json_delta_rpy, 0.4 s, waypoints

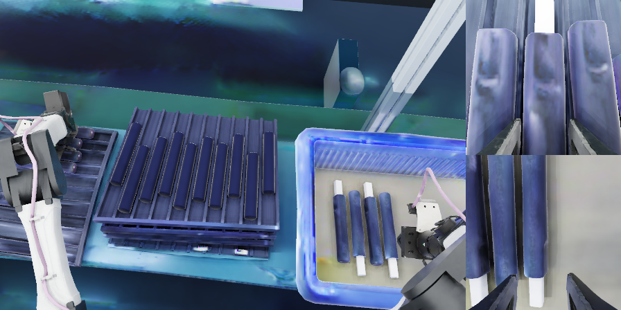R 289 -459 143, 32 2 -95, 4 -100 -1, 37. L 477 528 52, 2 63 -78, 100 -4 -1, 34. Camera 8 -46 1051, 46 3 -89, 10 -100 2

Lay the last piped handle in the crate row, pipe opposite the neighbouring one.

{"right": {"position": {"x": -0.2, "y": 0.2, "z": -0.3}, "rotation": {"roll": 0.0, "pitch": 0.0, "yaw": 0.1}, "grip": 0.40}, "left": {"position": {"x": -0.4, "y": -0.7, "z": -5.3}, "rotation": {"roll": 0.0, "pitch": 0.1, "yaw": 0.1}, "grip": 0.34}}
